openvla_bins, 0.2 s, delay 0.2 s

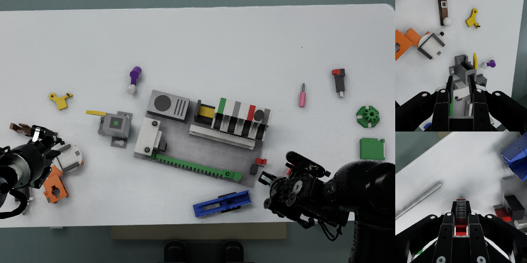R 217 135 1210, 13 -2 99, -87 -48 11, 17. L -314 34 1056, 19 -24 95, 18 -94 -28, 27. Camera 1243, 0 -21 -98

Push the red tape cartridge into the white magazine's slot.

128 125 116 128 128 128 0 128 128 128 128 128 128 82
